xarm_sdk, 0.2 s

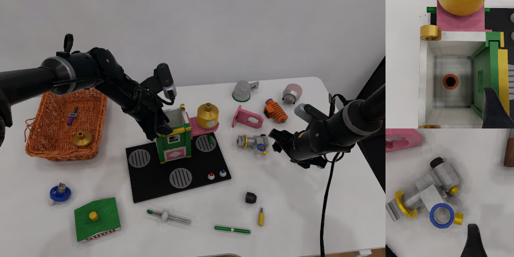R 363 -290 84, 42 1 -91, -56 -79 -27, 44. L 418 16 173, 8 -49 -87, -99 -16 0, 25. Camera 8 -5 695, 60 -7 -80, -11 -99 0
right.set_servo_cartesian([363.5, -289.5, 83.7, -163.7, -19.0, -40.6])
right.set_gripper_position(374)
left.set_servo_cartesian([418.0, 15.6, 173.4, -179.9, -30.0, -81.0])
left.set_gripper_position(216)

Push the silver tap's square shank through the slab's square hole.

right.set_servo_cartesian([378.4, -279.2, 74.9, -167.1, -31.9, -18.6])
right.set_gripper_position(363)
left.set_servo_cartesian([418.1, 15.5, 173.5, -179.9, -30.0, -81.0])
